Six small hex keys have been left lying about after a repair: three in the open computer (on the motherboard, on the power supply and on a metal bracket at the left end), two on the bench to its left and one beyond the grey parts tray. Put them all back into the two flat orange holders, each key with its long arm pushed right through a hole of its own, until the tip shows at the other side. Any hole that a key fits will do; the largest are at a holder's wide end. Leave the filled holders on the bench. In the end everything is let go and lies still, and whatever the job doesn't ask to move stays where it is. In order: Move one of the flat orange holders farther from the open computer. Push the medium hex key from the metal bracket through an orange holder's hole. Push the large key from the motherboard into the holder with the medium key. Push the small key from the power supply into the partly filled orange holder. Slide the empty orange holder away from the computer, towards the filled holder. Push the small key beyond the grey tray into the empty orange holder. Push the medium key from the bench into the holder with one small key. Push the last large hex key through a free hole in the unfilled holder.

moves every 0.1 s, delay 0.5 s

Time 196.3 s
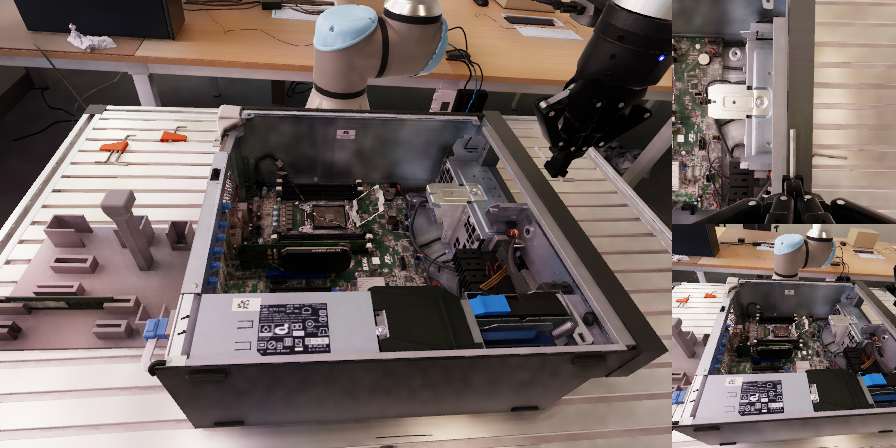C546 R567570345500600500600500508002

R440500504
R463500504
R484500503
R496500501
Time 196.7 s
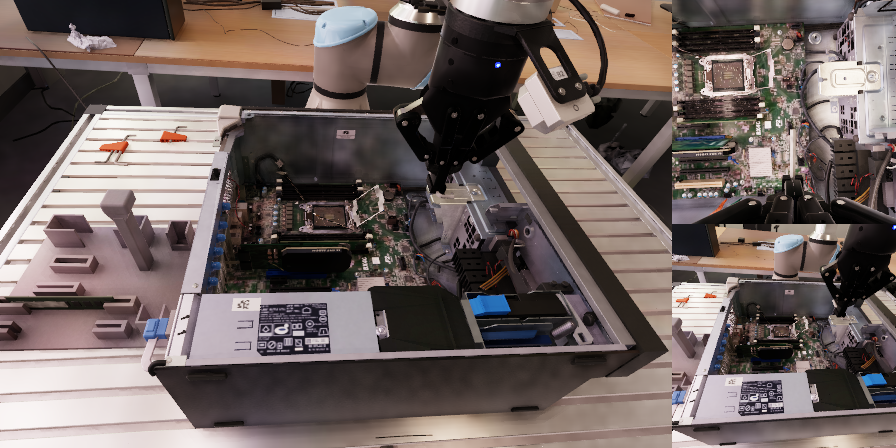C546 R528569336500600500600500501002

hold
hold
hold
R495500501500501500498
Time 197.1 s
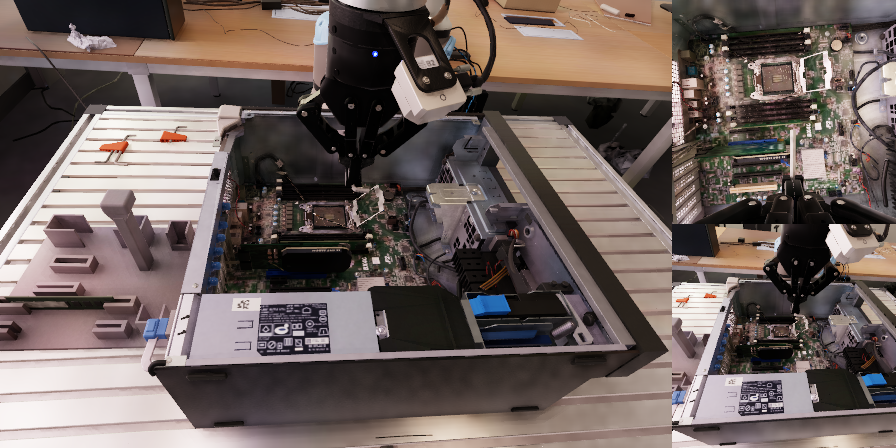C546 R508569337500600500600500498002

R481500503
R460500508500503500498
R439501515500503500498
R424501523500505500498
R415501532500505500498
R411501542500505500498
R411501551500505500498
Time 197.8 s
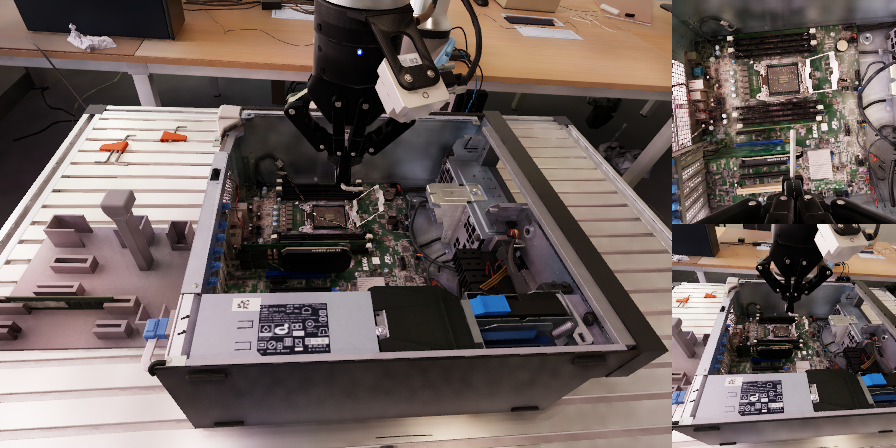C546 R504569338500600500600500497002

R416501559500505500498
R423501564500506500498
R435502565500505500498
R446502562500505500498
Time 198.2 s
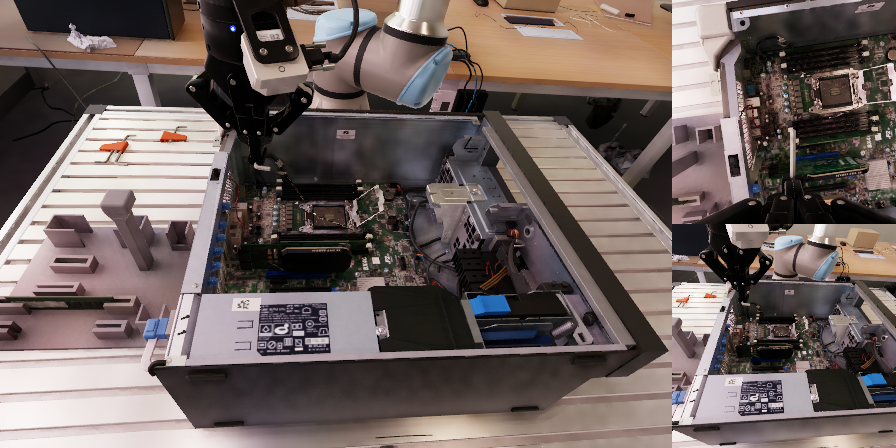C546 R477569347500600500600500492002

R460502555500504499498
R471501544
R484501528
R493501512
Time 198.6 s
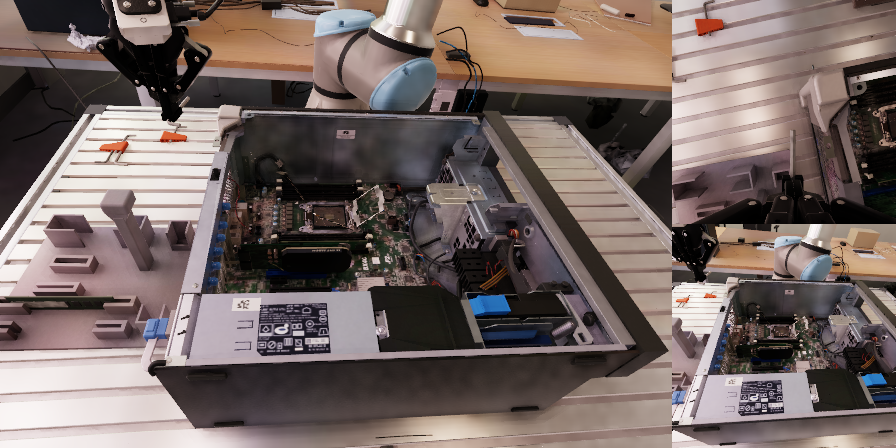C546 R447570368500600500599500485002

R499501503
hold
hold
hold
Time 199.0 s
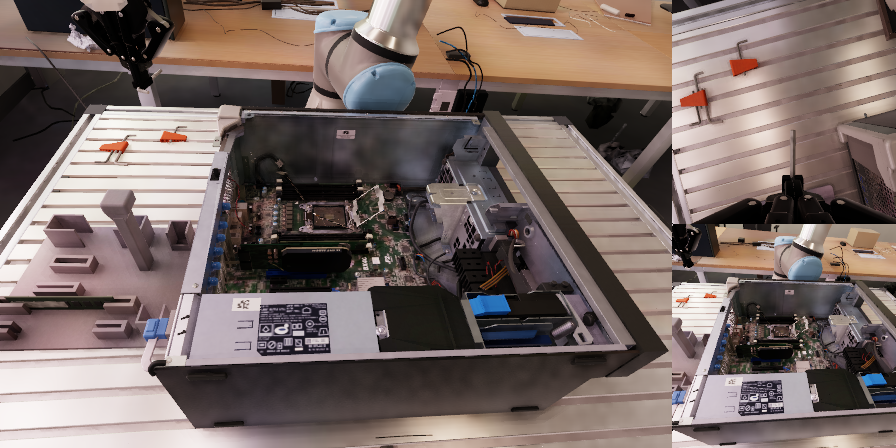C546 R433570386500600500598500481002

R497507502
R488522506500497500498
R477544513500494500498
R470563521499490500498
R471575528499489500498
R476579533499488500498
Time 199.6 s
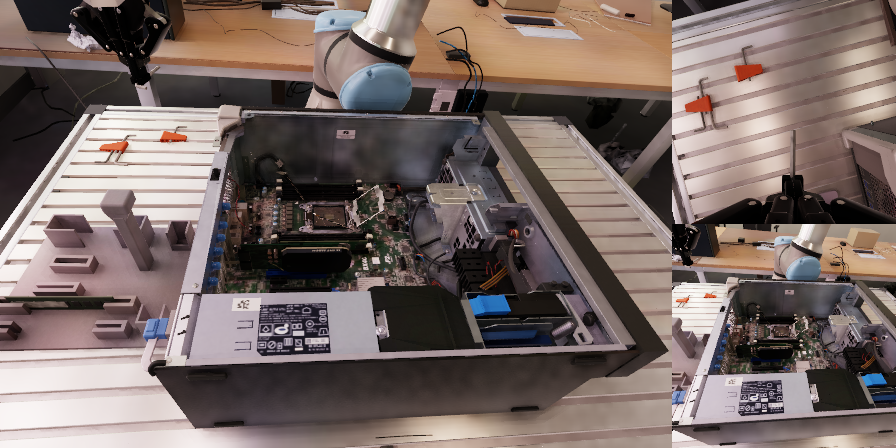C546 R432570388500600500598500481002

R485576534499488500498
R493567533499489500498
R499551526499491500498
R501532517499495500498
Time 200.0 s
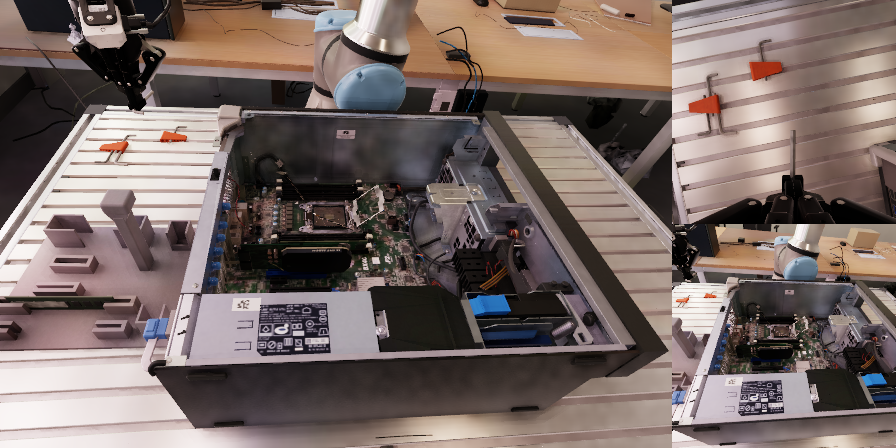C546 R424586393500600499599500489002

R501514508
R500504502
hold
hold
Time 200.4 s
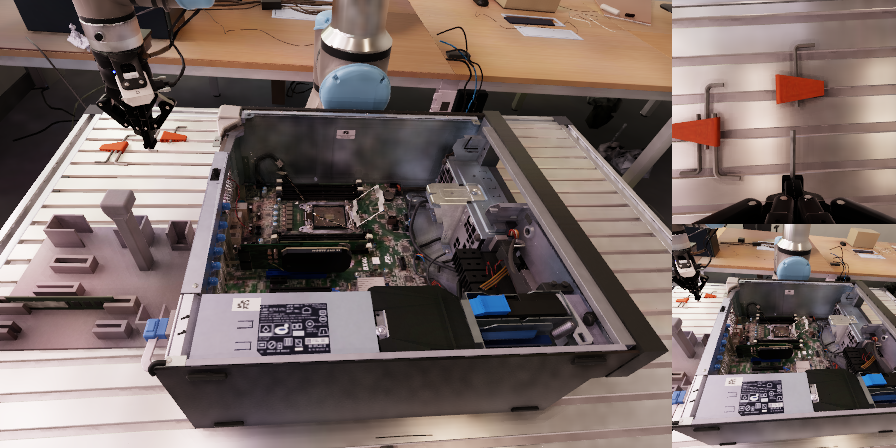C546 R419612405500600498600500503002

hold
hold
R500501500
R500502500
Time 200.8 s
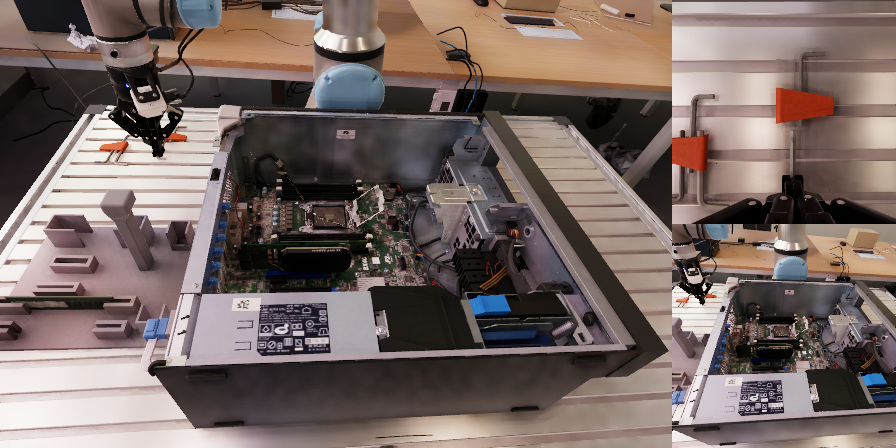C546 R419618408500600497600500506002

R500503501
R500503501
R500503501
R500503501
R500503501
R500503501
R501503501
R501503501
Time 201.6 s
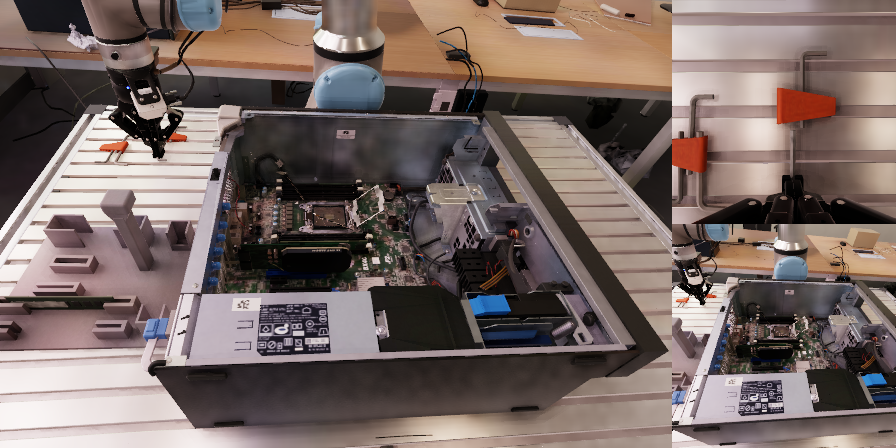C546 R419619408500600497600500506002

R501503501
R500502501
hold
hold
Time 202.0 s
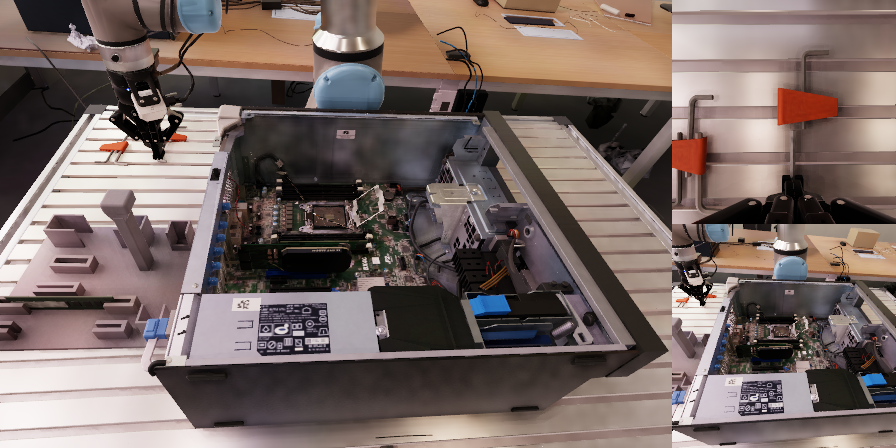C546 R419620408500600497600500506002

hold
hold
R500501500
hold
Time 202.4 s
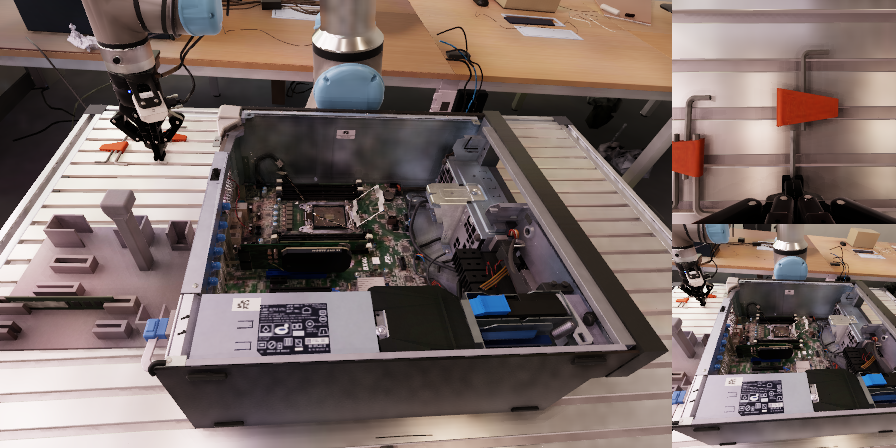C546 R419621409500600497600500506002

hold
hold
hold
R500501500
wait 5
R501499502
R501497504
R501497504
R499498502
hold
hold
hold
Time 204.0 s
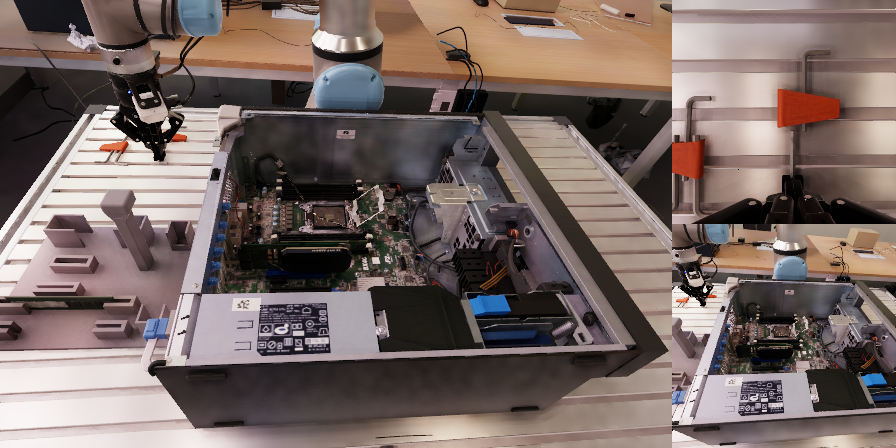C546 R419621409500600497600500506002

hold
hold
hold
hold
hold
R500500500501499500498
R500500500502499499498
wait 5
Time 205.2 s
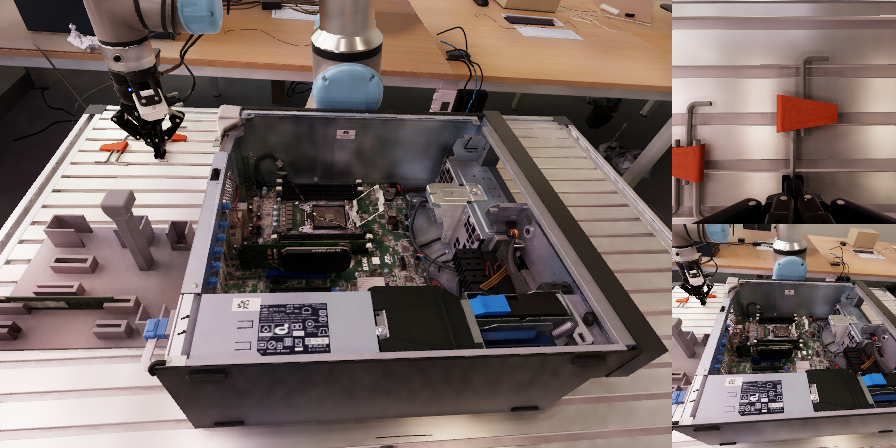C546 R419620410500600498600500507002

hold
hold
hold
R500500500499500500498
R500500500499501500498
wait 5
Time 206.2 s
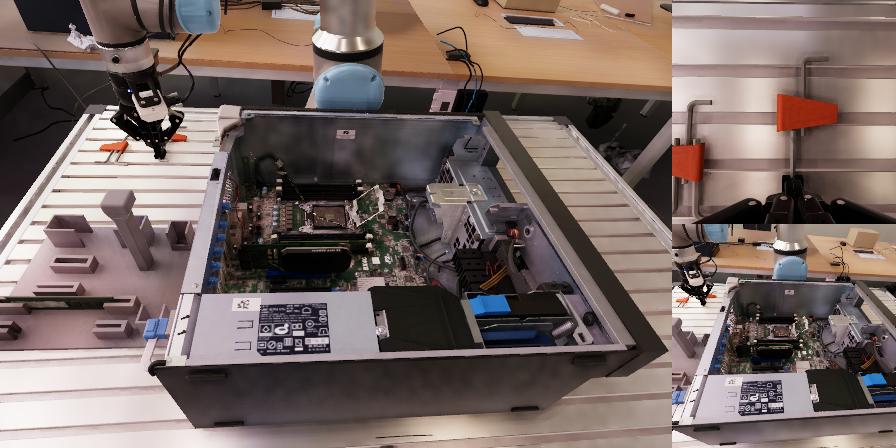C546 R419621410501600498600499507002

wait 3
R500500501
R500500502
R500500503
R500500503
R500500503
hold
hold
